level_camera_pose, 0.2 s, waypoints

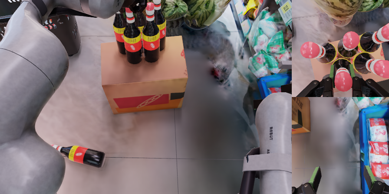R 370 609 335, 1 88 47, 100 0 -1, 87. L -78 487 654, 5 88 46, 99 0 -12, 30. Camera 987, -4 85 52, 100 5 0
R593652334501588547600500499087 L480622413505588546599500488030

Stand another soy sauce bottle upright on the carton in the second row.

R593652334501588547600500499088 L480622413506588546599500488007
